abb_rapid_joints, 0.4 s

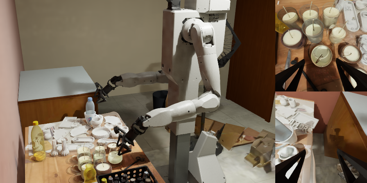R joints 7 -9 -1 97 0 -41 1, 584 -303 131, 75 -9 -65, 1 -99 15, 89. L joints -4 22 1 -86 9 40 17, 578 380 78, 64 -11 -76, -17 -98 -1, 89. Torso joints -100. Base. Camera 915 1785 958, -29 -89 -34, -95 30 0
T_ROB_R: MoveAbsJ [6.6,-9.1,-1.0,96.5,0.2,-41.2,0.8], vmax, fine, tool0;
T_ROB_R: g_MoveTo 89.2;
T_ROB_L: MoveAbsJ [-4.0,22.4,1.4,-85.6,8.9,40.1,17.0], vmax, fine, tool0;
T_ROB_L: g_MoveTo 89.0;
Set_torso [-100.0];
Set_base [0.0,0.0,0.0];

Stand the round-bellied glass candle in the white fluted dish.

T_ROB_R: g_MoveTo 89.1;
T_ROB_L: MoveAbsJ [-2.2,21.8,0.4,-81.0,8.4,37.3,16.9], vmax, fine, tool0;
